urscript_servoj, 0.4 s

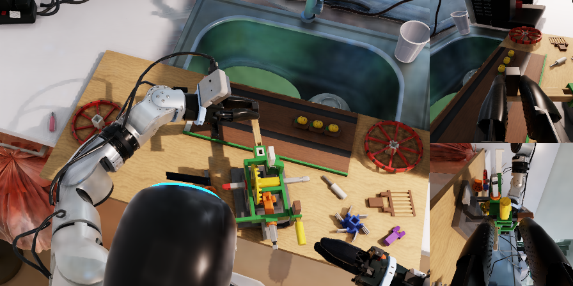R joints 14 -73 7 10 -92 -62 -83, 151 -191 104, 30 96 0, -2 1 100, 27. L joints -64 33 -52 34 -51 8 -45, 385 -39 118, 27 -93 -25, -96 -27 -2, 14. Camera -90 -50 860, 47 8 -88, 16 -99 0
servoj([0.2525, -1.2696, 0.1290, 0.1717, -1.5996, -1.0870, -1.4526]) # right
rq_move(165) # right
servoj([-1.1214, 0.5803, -0.9058, 0.6017, -0.8971, 0.1350, -0.7806]) # left
rq_move(210) # left

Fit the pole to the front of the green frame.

servoj([-1.0881, 0.6201, -0.9062, 0.4860, -0.9132, 0.1724, -0.7207]) # left
rq_move(255) # left
